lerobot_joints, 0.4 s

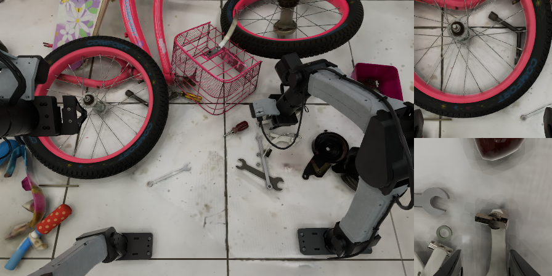R joints 16 123 90 -61 -14 -81, 364 -165 25, -11 21 -97, 99 13 -9, 37. L joints 12 77 98 -84 6 11, 276 350 304, 45 0 -89, 0 -100 0, 98. Camera 79 56 719, 32 -1 -95, -2 -100 0
{"right_j1.pos": 16.3, "right_j2.pos": 122.7, "right_j3.pos": 90.4, "right_j4.pos": -60.8, "right_j5.pos": -13.6, "right_j6.pos": -81.4, "right_grip.pos": 37, "left_j1.pos": 12.2, "left_j2.pos": 77.2, "left_j3.pos": 97.5, "left_j4.pos": -83.9, "left_j5.pos": 5.7, "left_j6.pos": 10.6, "left_grip.pos": 100}

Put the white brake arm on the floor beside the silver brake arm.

{"right_j1.pos": 15.8, "right_j2.pos": 111.9, "right_j3.pos": 98.2, "right_j4.pos": -75.2, "right_j5.pos": -13.9, "right_j6.pos": -81.8, "right_grip.pos": 38, "left_j1.pos": 12.2, "left_j2.pos": 77.2, "left_j3.pos": 97.5, "left_j4.pos": -83.9, "left_j5.pos": 5.7, "left_j6.pos": 10.6, "left_grip.pos": 100}
